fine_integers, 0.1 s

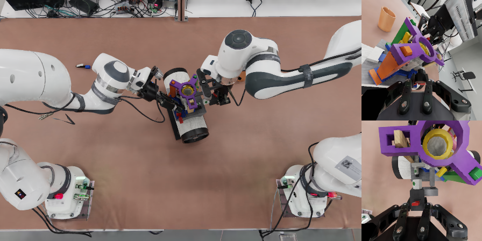R 322 -143 219, -1 0 -100, 96 28 -1, 37. L 275 27 223, -29 -81 -50, -68 -20 71, 32. Camera -87 14 1038, 35 0 -94, -1 -100 0
32194,-14292,21944,-18872,-25032,41,3673,27450,2734,22256,18679,-9636,1631,3165

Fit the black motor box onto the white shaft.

32021,-13920,21957,-18896,-25125,26,16,27460,2737,22264,18685,-9618,1637,4
